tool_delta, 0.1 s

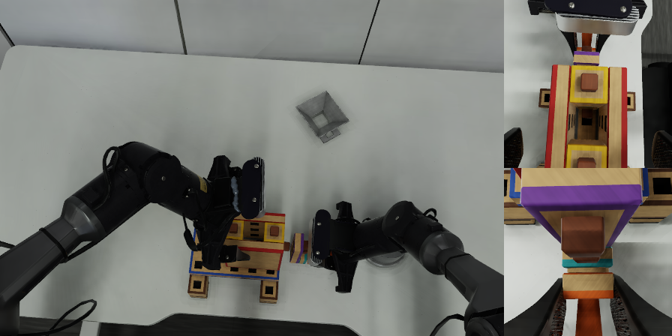R 119 884 219, -50 87 4, 8 0 100, 31. L -14 726 223, 50 87 -4, -7 0 -100, 89. Camera 943, 0 92 40, 100 0 0

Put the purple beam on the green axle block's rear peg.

R497495504502499502469 L500500500500500500501
